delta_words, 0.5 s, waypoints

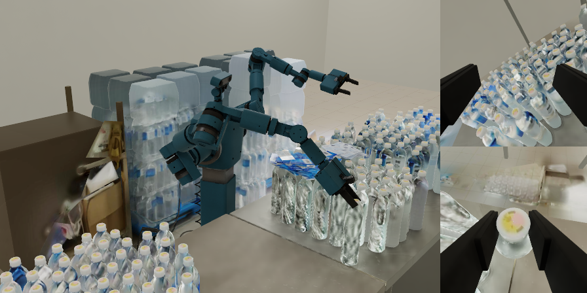R 455 737 1474, 63 69 -36, -50 0 -87, 28. L 700 587 2516, 72 15 -68, -63 54 -55, 72. Base. Camera 984, 0 34 94, 100 0 0

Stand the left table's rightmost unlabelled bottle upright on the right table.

R left 4 up 23 away 1 tipright 1 close 14 L right 0 ccw 1 tipleft 1 B500500501
